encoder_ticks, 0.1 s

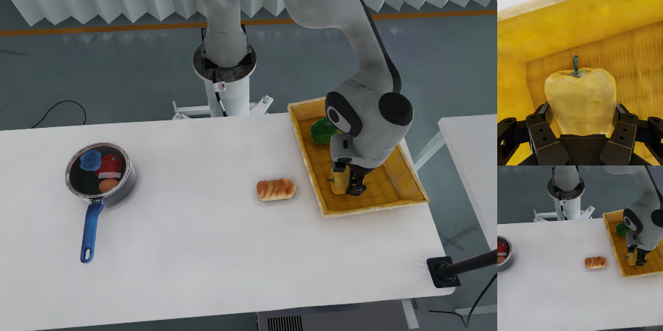R joints 14 36 12 -103 -10 137 87, 588 281 61, -2 0 -100, -98 19 2, 65. Camera 926 -50 882, -45 6 -89, 14 99 0
2209,2453,2187,876,1940,3608,3042,65

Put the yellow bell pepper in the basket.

2214,2464,2181,879,1934,3618,3048,25
